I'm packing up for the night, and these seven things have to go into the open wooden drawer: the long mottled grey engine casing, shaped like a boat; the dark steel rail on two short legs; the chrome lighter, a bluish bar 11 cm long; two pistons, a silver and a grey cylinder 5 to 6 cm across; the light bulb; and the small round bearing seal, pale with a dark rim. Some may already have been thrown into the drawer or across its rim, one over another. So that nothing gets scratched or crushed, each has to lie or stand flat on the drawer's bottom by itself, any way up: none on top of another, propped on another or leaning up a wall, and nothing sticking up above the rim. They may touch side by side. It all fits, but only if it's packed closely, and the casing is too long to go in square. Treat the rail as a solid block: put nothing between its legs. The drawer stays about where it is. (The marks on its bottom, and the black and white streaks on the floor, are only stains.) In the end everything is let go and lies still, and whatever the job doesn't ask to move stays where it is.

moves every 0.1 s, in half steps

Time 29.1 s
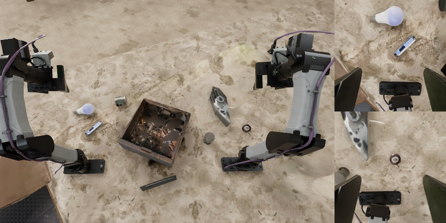C561 R601653363501589546600498501087 L376653361498589546600500504087

R503528488498498500489 L508520495498510500474
R508554477494496500489 L517538489496518502474
R509570467494492500493 L523550486496526502484
R513562467502490498500 L527544488502532502500
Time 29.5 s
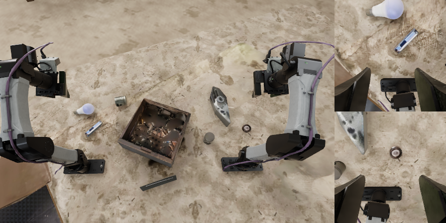C561 R602664358501593537600499501076 L377661359500592539600500498062

R512556471508488497500 L531538490506536502500
R510554475508488499500 L533536492506536500500
R509560483510488499500 L533540492506538500500
R511564489512486501500 L535544493506540500500
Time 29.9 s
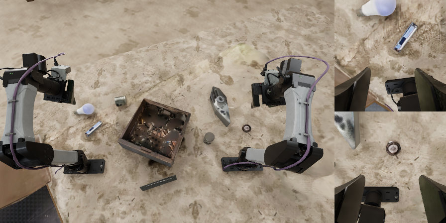C561 R604677352500594535600499504076 L381670356506593536598501482062

R509558493512486501500 L533540492506536500500
R509552489510488501500 L532532496510536499500
R507552483508490499500 L532524500514536497500
R508560471504490500500 L536524501516536497500
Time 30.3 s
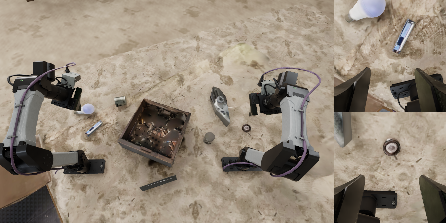C561 R605687348498594534600499507076 L384677354511593535595501468062

R506542476504492500500 L532514502514530497500
R503516492506492500500 L534526499510534497500
R497496508510492499500 L532534496508534497500
R495492508510494501500 L531540492504534498500
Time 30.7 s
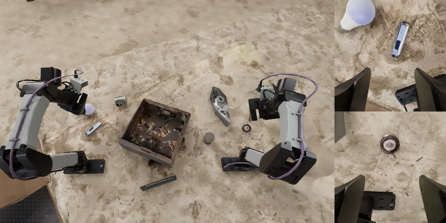C561 R607693345498595533600499508076 L388684353516593534588501453062

R494492504508496501500 L527532492504530498500
R494494502506496502500 L522524496504526498500
R494494502506496502500 L519520493502522498500
R494494502 L517516493502518496500
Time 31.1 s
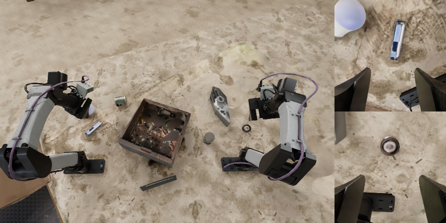C561 R607693345498594534600499509076 L390689352519593530583501445062

R496496500 L517512493502516496500
L517512493502514496500
L517512493500514496500
L515512491500514496500
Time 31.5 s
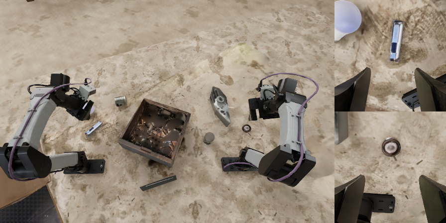C561 R606692345497593536599500510076 L391692351520594528580501440062

L515510491500512496500
L515506493500510496500
L514502495502508496500
L512498497502506496500
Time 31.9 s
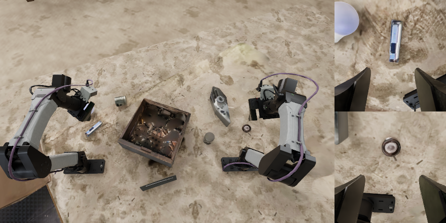C561 R606692345497593536599500510076 L391693351521594527579501438062

L510498495502506496500
L510498495502506496500
L510498495500506496500
L508496495
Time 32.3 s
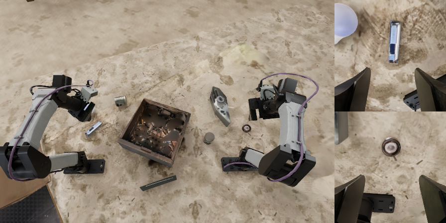C561 R606692345497593536599500510076 L392694351522594527578500437062

L506496496
L504496496
L502498496
hold
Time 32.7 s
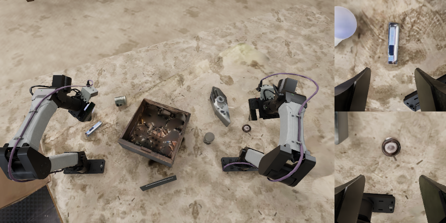C561 R606692345497593536599500510076 L393693351523593528577500436062

hold
hold
L498520502489498511500
L496540506480498523500
L495568510482496521500
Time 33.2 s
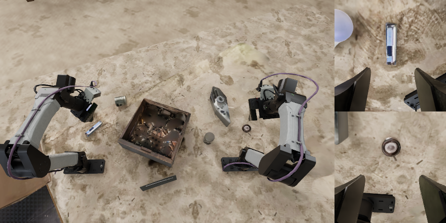C561 R606692345497593536599500510076 L395696350521595522574499433062

L489588513489492515500
L485570513497490510500
L487570519503492508500
L490576527506492506500
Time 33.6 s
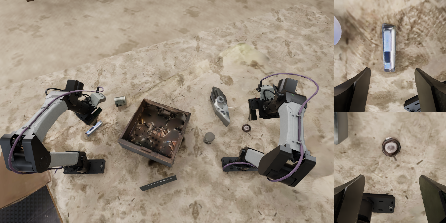C561 R606692345497593536599500510076 L395707349519597518575498434062

L490568521504492506500
L490574519504492506500
L490576523506494506500
L489564519506494506500
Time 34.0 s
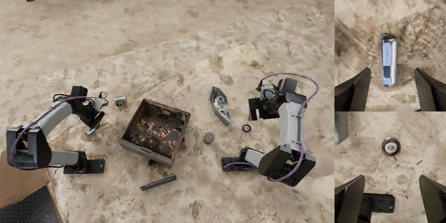C561 R606692345497593536599500510076 L395719349519597517575497434062

L489558515502494506500
L489550517504494506500
L487546509500494506500
L486542499497492508500
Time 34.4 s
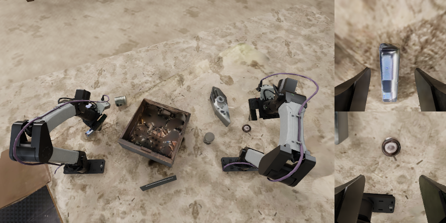C561 R606692345497593536599500510076 L395725349519597517575497434062

L486526501498492506500
L486518503500494506500
L486514505500494506500
L488514501497494508500
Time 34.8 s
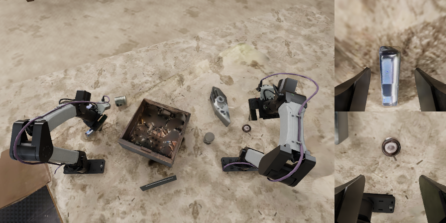C561 R606692345497593536599500510076 L395726350519597517575497434062

L488514499497494508500
L486514499497494508500
L488512499498494506460
L490508499498496504460
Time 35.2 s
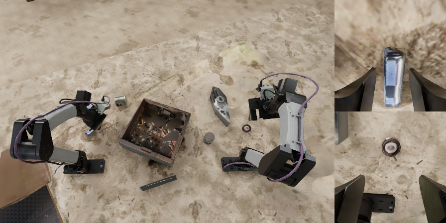C561 R606692345497593536599500510076 L393727350516597518576499435036

L496506496496496502460
L498506494496498502474
L498506494496498500474
L498506494496498500474
L498458494
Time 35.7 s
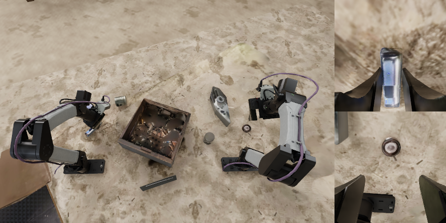C561 R606692345497593536599500510076 L393727350516597518576499436026

L499410492
L504370500496490500490
L509342511498480500490
L516370505492466499490
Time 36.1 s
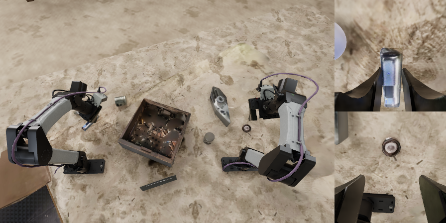C561 R606692345497593536599500510076 L394711355515597521580500440026

L521404494482456501490
L525438486478448500490
L525452492478444500490
L522460500482440501490
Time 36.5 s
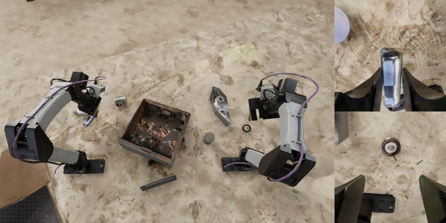C561 R606692345497593536599500510076 L398702356512598517591496460026

L523460508484440503490
L527460510488440503490
L529462510490440503490
L536462505492438503490
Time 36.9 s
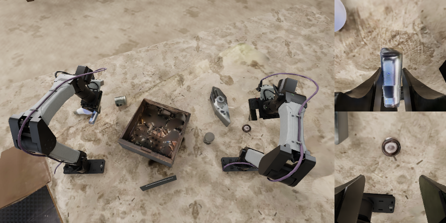C561 R606692345497593536599500510076 L403699359507599514599495486026

L542462503492438505490
L559466490494448506490
L572472479496456506490
L570476471496464506490
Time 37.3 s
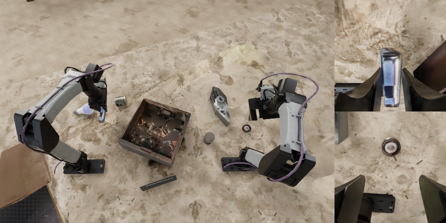C561 R606692345497593536599500510076 L413696359502599513600497508026

L571478465496474506490
L569480465498482506490
L573482459500490506490
L554484470500492504490
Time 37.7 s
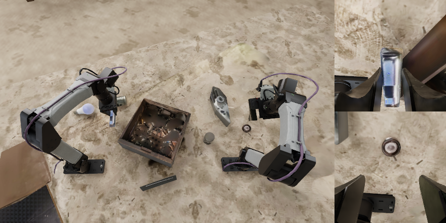C561 R606692345497593536599500510076 L426696353500599511599498512026

L552484472502492504490
L556484470502492504490
L569482465504494504490
L556482470502496504490
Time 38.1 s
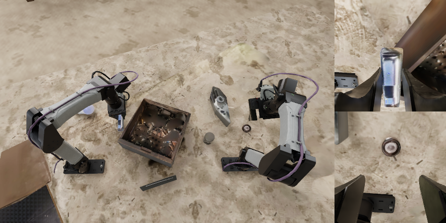C561 R606692345497593536599500510076 L437696348499599512599499511026

L554482472504492504490
L556484470504490504490
L567484467504490504490
L554484470504494502490
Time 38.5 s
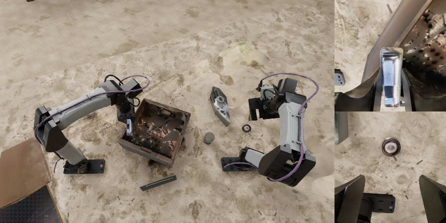C561 R606692345497593536599500510076 L448697343499599513599500512026

L552484472504490502490
L556482472504488504490
L571482469506488504490
L554484472504490504490
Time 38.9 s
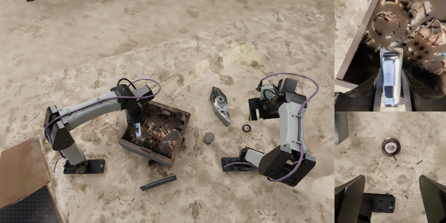C561 R606692345497593536599500510076 L460697338499599515599499514026

L548486470504488504490
L550484472506484504490
L560484471506484502490
L550486472506488502490
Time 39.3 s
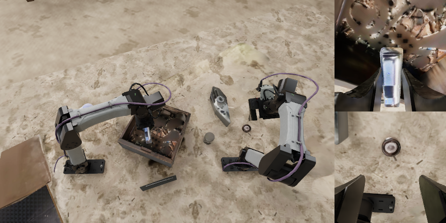C561 R606692345497593536599500510076 L470697333499599516598498518026

L538486475504486504490
L529484482504486504490
L527484484506488504490
L523484482504490504490
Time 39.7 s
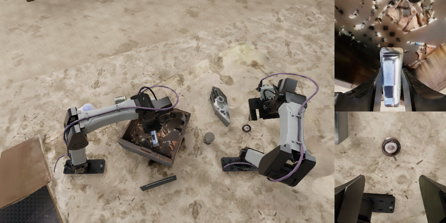C561 R606692345497593536599500510076 L477697330499598518597497522026

L515486485504492506490
L511486491504492504490
L507486492504492506490
L505486492504494504490
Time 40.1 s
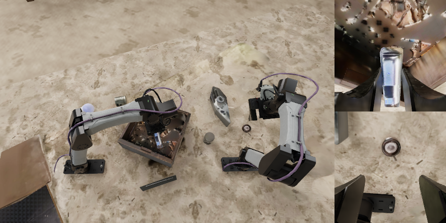C561 R606692345497593536599500510076 L481697328498598518597497526026

L507486490504496504490
L505486490504496504490
L502486494504496504490
L498486498504498506490
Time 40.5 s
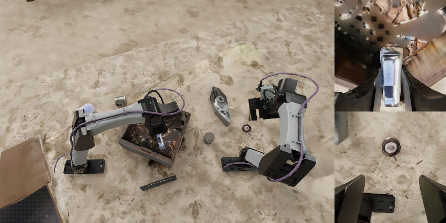C561 R606692345497593536599500510076 L483697327498598519596497527026

L492486499502498506490
L490486499502500506490
L490486499
L490486499
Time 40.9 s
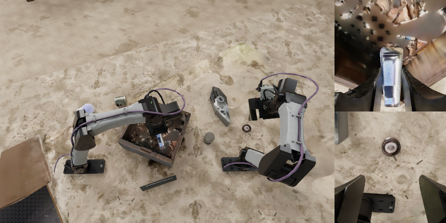C561 R606692345497593536599500510076 L483697327497598519596497528026

L492488499
L492494497
L494498498
hold
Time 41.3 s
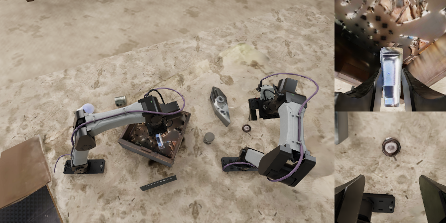C561 R606692345497593536599500510076 L482695327495598519596499528026

hold
hold
hold
R501508492482500497500
R501514482466502495500
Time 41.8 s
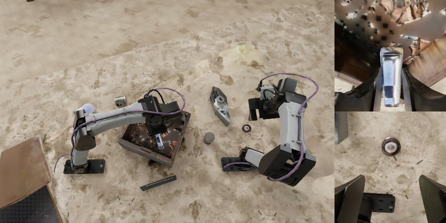C561 R606693345497594533599500510076 L482695327495598520596500528026

R505520488452502492500 L512520503506500496490
R504518498449502490500 L520542506511502493490
R505536508461502489500 L520566504509502493490
R505556510473502492500 L518580503505502492490
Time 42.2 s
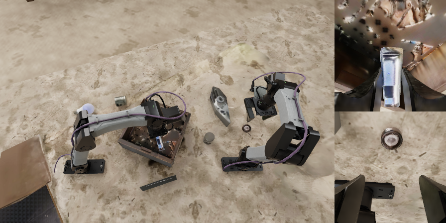C561 R606698346498599512599501512076 L482701326494597521596500527026

R506572506485502493500 L520574506503500490490
R505586508494502496500 L519572508503500488490
R503574512 L517558507503500490490
R505574518504500494500 L512556503503500492490
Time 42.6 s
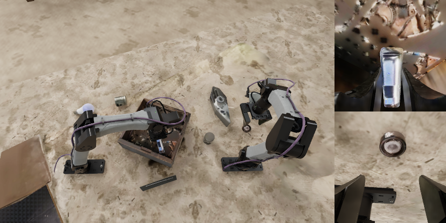C561 R606710344498600503599501511076 L483712326495597522596499526026

R504580522506500494500 L510556501503500492490
R505572516504500494500 L504552498
R503568514 L502550496
R505562516504500496500 L504548494502500496490
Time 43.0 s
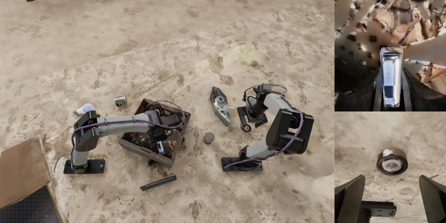C561 R606721344499600503599501510076 L482718325495597522596499526026

R501554508502500496500 L498544494500498498490
R500544498498502498500 L492538495500498500490
R502526500 L492528499
R502516504 L496520500
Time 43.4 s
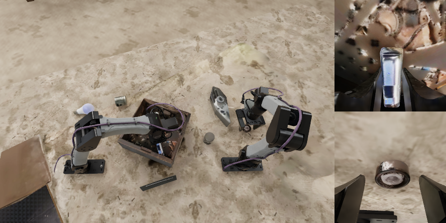C561 R606726344499600503599501510076 L481722324494597522596500527026

R502514502 L498516502
R500512500 L498514500
R500512498 L496516500
R500512498 L496516500
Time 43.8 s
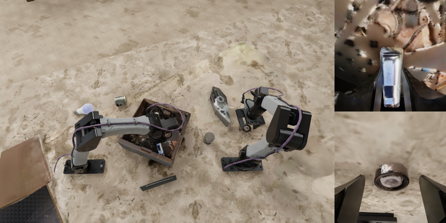C561 R606726345499600503600501510076 L481723324495597522596499527026

R500510496496500498460 L498512500500500500526
R500506498498500498460 L502504502500500498526
R498502500500498500460 L502504502500500498523
R496502500500498502481 L498504500
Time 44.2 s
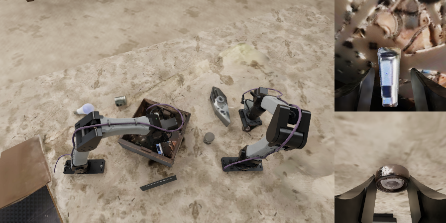C561 R607727344500600502600499509041 L482724325495597522596498527051

R496502500500498502481 L496504500
R496502500500498502481 L496504500
R496502500 L496504500
R492456503 L486458499498500504500
R485410509500494502490 L474410500497500508500
R462378529500486502490 L460380525498502504536
R444360550502482500490 L454360553502504496536
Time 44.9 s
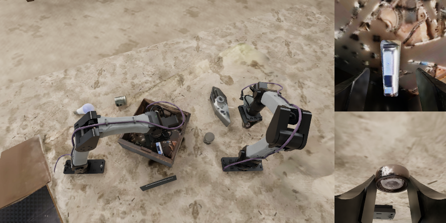C561 R604718349501600503599499516041 L481717326494597522596500527075

R430384545500482502490 L435376565502504494522
R430412527494486504490 L429396569502506498500
R437436517488490503490 L429418559502508500500
R455456507486496503490 L449438536500510502500
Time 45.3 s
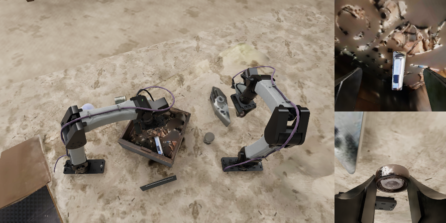C561 R593706359500600506596499527041 L472705337495597523596498529086

R449458506490494501490 L449438536502510500500
R442454504492492501490 L446432544502510498500
R425448510494486502490 L438424555504508494500
R445456508496492502490 L450430544504508494500
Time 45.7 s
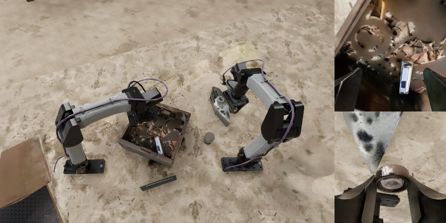C561 R582702362499600504594499535041 L464701345494597523596499529086

R444464494496490502490 L451436542504510494500
R437468479494486500490 L448444544504510496500
R421466478494480500490 L440444556504508496500
R437468485496484500490 L450446544504506494500
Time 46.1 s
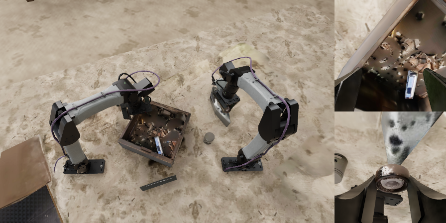C561 R572700361499600503590499544041 L457699352494597524596499528086

R443474480496486500490 L452452545506508494500
R444476470496484500490 L452458545506510494500
R430478465496478500490 L444462556508510495500
R444478472496482500490 L456464549509508493500
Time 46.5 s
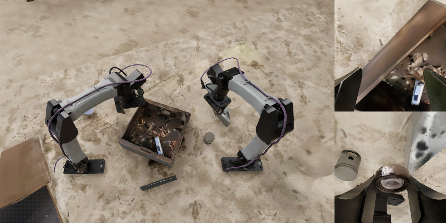C561 R560699357499600503582500557041 L447697362492597525596501529086

R446476474498482500490 L460474551509510493500
R442476471498482500490 L462482551511512493500
R428476466498476500490 L453490561511510493500
R442476471496482500490 L460492549509508493500
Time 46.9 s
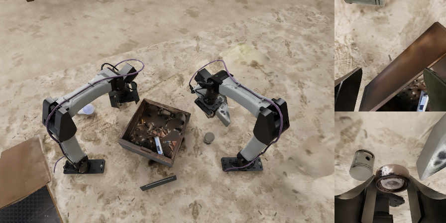C561 R549699353498600503574500568041 L439698370491596527596501528086

R446478474496484500490 L464496549508510495500
R444478472496484500490 L466504554510512495500
R430476467496480500490 L459514561510512497500
R442476469498484500490 L466512552506510496500
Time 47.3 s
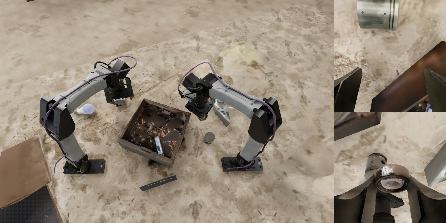C561 R538698349498600502565500576041 L432700377491595531596500527086

R444476472498486500490 L468516554506512496500
R444476472496488498490 L468524558506514498500
R430476469496484498490 L459530567506512498500
R446480472496488498490 L468524554506510498500
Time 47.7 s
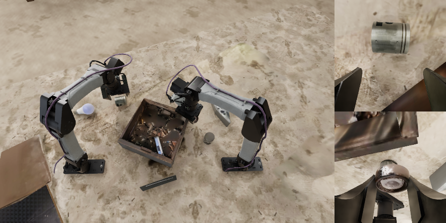C561 R526698346497600502557500582041 L424704385490594533597501526086

R450480470496488498490 L487512533504510496500
R448478470496490498490 L505502516504512494500
R436476469496488498490 L509498511502510494500
R448478470496490498490 L510498507502508494500
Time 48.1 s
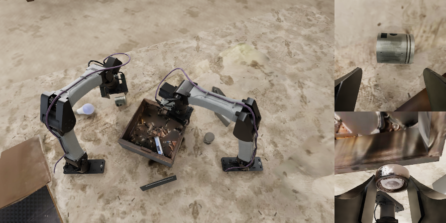C561 R515697342496600502549500587041 L423705388490593534597501524086

R462480471496492496490 L510498505500508494500
R474478478496496496490 L510498505500506494500
R473478480 L508498505500506496500
R477480480496498496490 L506498504
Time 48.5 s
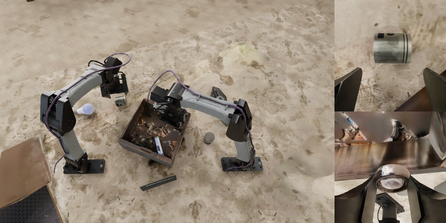C561 R509697339496600502546500589041 L424705388492594534598500522086

R483482481 L502498502
R491482485496498496490
R493482487
R495480488
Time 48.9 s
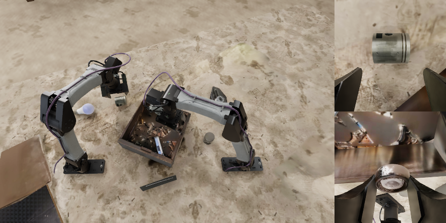C561 R505697337497600501544500590041 L424705388493594535598499520086

R493482489496498498490
R493482487
R497484490
R503484490
